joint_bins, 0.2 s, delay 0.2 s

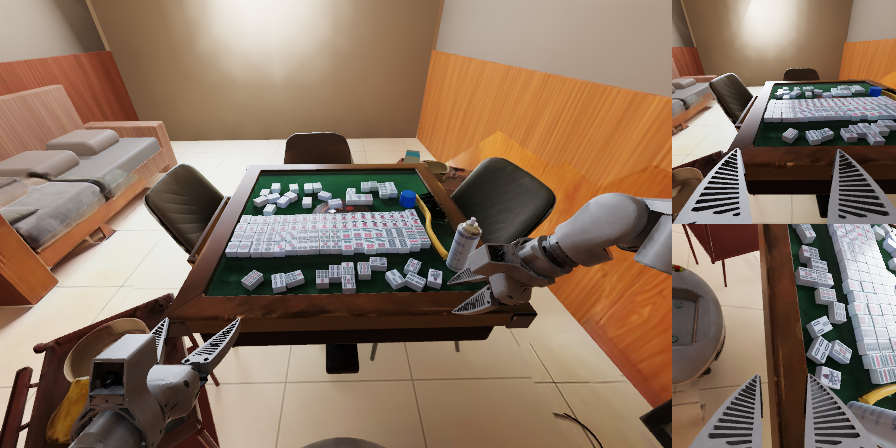R joints -71 -87 13 -128 17 -31 52, 462 -260 75, 35 31 -88, 94 -7 34, 57. L joints 128 -4 -9 -163 -4 17 -6, 343 269 141, 93 2 -37, 2 -100 -2, 119. Base. Camera 49 25 583, 81 0 -59, 0 -100 0

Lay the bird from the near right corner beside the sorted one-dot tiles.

202 153 61 144 85 146 172 123 128 128 128 128 128 128 128 252 128 128 128
